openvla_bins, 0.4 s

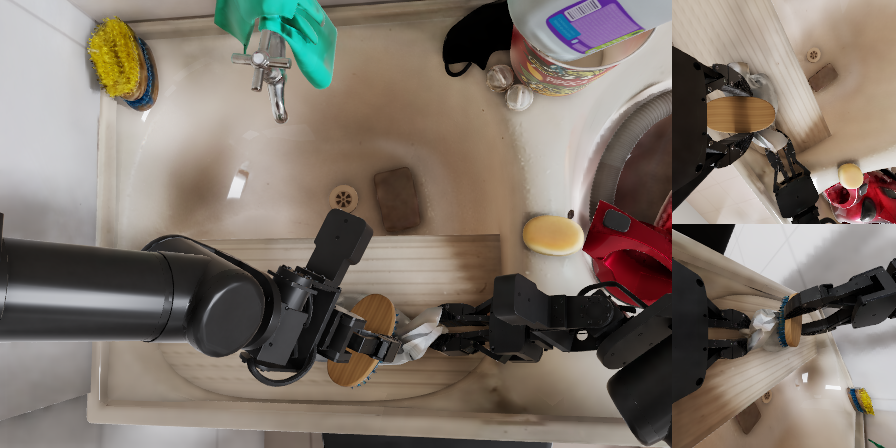R 133 152 845, -74 15 65, 16 -91 39, 13. L 39 147 801, 41 23 88, 81 35 -47, 67. Camera 850, -16 -10 -98

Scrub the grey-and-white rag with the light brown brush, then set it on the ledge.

128 128 128 128 128 128 10 129 129 128 128 128 128 63
